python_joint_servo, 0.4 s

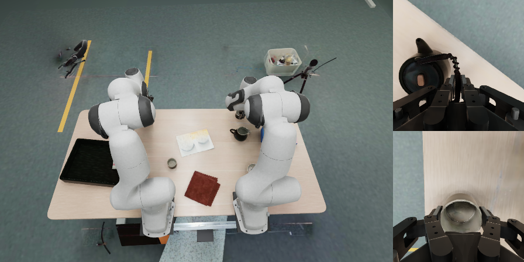R joints -2 30 0 -122 0 152 43, 569 -267 31, 0 0 -100, -100 -1 0, 54. L joints 7 27 2 -115 -2 142 -70, 598 348 92, 0 0 -100, 58 -82 0, 9. Camera -175 28 1186, 48 0 -88, -3 -100 -2
right.servo_j([-0.031, 0.523, -0.001, -2.135, 0.004, 2.657, 0.746])
right.gripper.move(0.054)
left.servo_j([0.122, 0.467, 0.039, -2.014, -0.029, 2.482, -1.216])
left.gripper.move(0.009)

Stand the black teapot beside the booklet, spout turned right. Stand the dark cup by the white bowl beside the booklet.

right.servo_j([-0.031, 0.483, -0.001, -2.144, 0.004, 2.624, 0.746])
right.gripper.move(0.014)
left.servo_j([0.124, 0.448, 0.042, -2.016, -0.030, 2.464, -1.210])
left.gripper.move(0.000)
